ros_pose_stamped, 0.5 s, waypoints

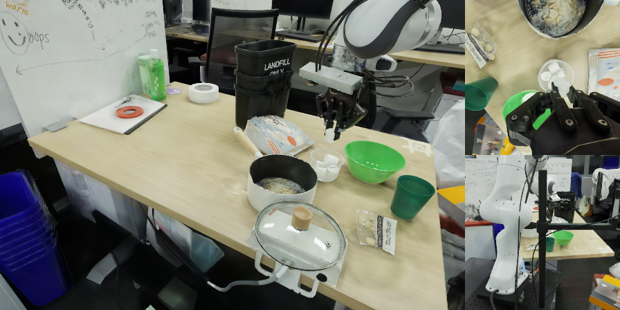R 578 -82 139, 0 -1 -100, 100 -5 0, 22. Camera 255 516 465, 65 -53 -54, -62 -79 4
pose: {position: {x: 0.5785, y: -0.0815, z: 0.1390}, orientation: {x: 0.723, y: 0.691, z: -0.004, w: 0.003}}
gripper: {position: 0.0222}

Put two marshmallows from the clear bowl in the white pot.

pose: {position: {x: 0.5863, y: 0.0905, z: 0.1289}, orientation: {x: 0.722, y: 0.692, z: 0.000, w: 0.001}}
gripper: {position: 0.0230}
